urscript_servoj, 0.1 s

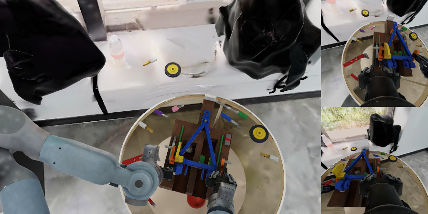R joints -147 -54 83 131 109 22 74, 443 -75 163, 74 10 -66, 14 -99 0, 9. L joints -23 -40 72 -133 -142 -11 -74, 362 96 145, 37 -10 -92, 16 -97 17, 28. Camera 129 17 1232, 37 15 -92, 39 -92 0
servoj([-2.5578, -0.9428, 1.4400, 2.2819, 1.9083, 0.3874, 1.2899]) # right
rq_move(233) # right
servoj([-0.3965, -0.6978, 1.2481, -2.3126, -2.4818, -0.1893, -1.2857]) # left
rq_move(186) # left

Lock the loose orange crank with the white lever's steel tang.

rq_move(255) # right
servoj([-0.4188, -0.7112, 1.2881, -2.2967, -2.4837, -0.1978, -1.2617]) # left
rq_move(189) # left
